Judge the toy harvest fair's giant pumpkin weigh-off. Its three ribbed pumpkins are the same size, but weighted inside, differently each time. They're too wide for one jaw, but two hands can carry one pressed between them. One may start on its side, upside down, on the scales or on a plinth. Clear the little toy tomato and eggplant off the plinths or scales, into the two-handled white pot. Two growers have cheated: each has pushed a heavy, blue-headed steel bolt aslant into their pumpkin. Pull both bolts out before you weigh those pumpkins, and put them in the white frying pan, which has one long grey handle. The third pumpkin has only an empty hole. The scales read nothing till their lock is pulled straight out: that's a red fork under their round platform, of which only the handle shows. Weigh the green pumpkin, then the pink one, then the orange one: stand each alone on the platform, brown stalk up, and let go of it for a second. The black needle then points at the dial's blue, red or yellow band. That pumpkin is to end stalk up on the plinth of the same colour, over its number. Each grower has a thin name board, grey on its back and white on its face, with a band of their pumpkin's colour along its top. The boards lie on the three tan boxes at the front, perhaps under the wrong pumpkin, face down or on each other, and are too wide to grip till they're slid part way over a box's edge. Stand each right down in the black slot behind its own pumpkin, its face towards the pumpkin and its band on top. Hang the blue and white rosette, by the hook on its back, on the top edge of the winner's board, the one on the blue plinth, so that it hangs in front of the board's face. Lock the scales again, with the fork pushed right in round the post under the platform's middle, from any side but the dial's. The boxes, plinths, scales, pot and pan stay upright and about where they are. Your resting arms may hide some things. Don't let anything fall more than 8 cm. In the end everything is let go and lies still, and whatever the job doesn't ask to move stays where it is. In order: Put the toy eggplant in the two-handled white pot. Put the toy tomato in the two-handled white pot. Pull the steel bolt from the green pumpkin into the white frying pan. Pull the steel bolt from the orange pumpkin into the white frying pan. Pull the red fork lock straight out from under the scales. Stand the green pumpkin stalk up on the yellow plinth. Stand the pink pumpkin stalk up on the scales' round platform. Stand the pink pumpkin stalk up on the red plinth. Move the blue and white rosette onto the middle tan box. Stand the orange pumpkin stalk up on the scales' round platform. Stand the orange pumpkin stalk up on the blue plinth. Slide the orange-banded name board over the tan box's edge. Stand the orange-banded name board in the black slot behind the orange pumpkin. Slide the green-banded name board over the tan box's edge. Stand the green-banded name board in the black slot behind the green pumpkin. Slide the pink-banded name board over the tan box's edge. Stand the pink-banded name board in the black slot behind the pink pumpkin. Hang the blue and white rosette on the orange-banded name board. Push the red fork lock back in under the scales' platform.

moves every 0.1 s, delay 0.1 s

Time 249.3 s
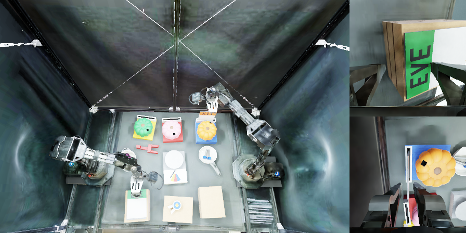C564 R554753384498600501499501400019 L449788269503588453496547588066

L493510519
L494510519502499502500
L493510519503499502500
L493509519503499502500
L493508520503500502500
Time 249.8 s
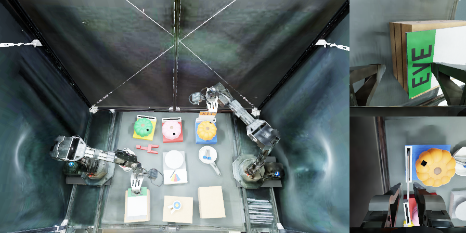C564 R554753384498600501499501400019 L449788273504588452496548588067

L493508520502500502500
L493508517502500503500
L493509514502500503500
L493509510502500502500
L493509509503500502500
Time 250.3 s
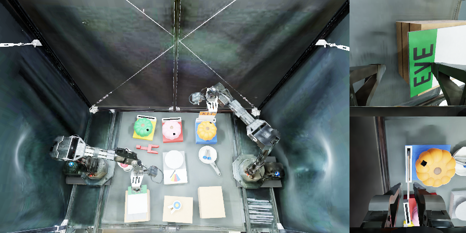C564 R554753384498600501499501400019 L449788276504588453496547588067

L493509509503500502500
L500500500500500500500
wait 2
L499501501
L499501501
L498502501
L499501501
L498502501
L499501501
L498502501
L499502501
L499501501
L498502501
L499501501
L498502501
L499501501
L499501501
L498502501
L499501501
L498502501
L499501501
L499501501
L499501501
L499501501
L499501501
L499501501
L499501501
L499501501
L499501501
L499499500491499500500
L499496498481499499500
L498494497470498499495
L498492495464497499495
L498492494461496500484
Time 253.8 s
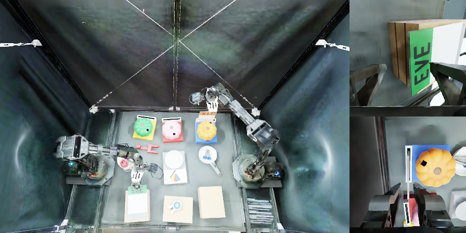C564 R554753384498600501499501400019 L449787276505575434498567575062

L498491493459496500487
L498492493463497499481
L499493494468497499487
L499494495480498500460
L499495496490498500463
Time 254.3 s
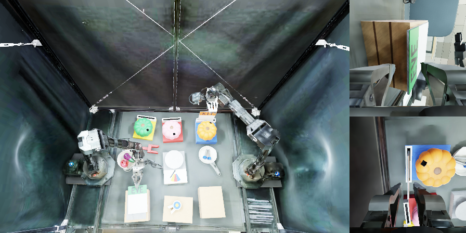C564 R554753384498600501499501400019 L449786274508532406497595532030

L498495497496499499478
L498497498498499499493
L498498499498500500494
L499498499498500500494
L498498499
